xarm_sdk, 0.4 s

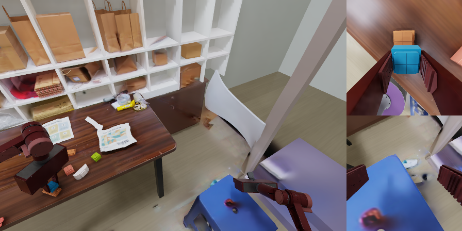R 610 -390 -154, 61 2 -79, -1 -100 -4, 92. L 494 481 38, -12 21 -97, 95 -25 -17, 31. Base. Camera 182 1 692, 75 -1 -66, -1 -100 1
right.set_servo_cartesian([609.9, -390.0, -153.6, -177.0, -37.6, -2.6])
right.set_gripper_position(850)
left.set_servo_cartesian([493.5, 480.9, 38.2, -170.2, -9.8, 73.4])
left.set_gripper_position(287)
base.move(0.0, 0.0, 0.0)

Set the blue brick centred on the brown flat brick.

right.set_servo_cartesian([610.0, -389.9, -153.7, -177.0, -37.6, -2.6])
left.set_servo_cartesian([491.5, 484.1, 35.5, -170.9, -9.2, 73.6])
left.set_gripper_position(235)
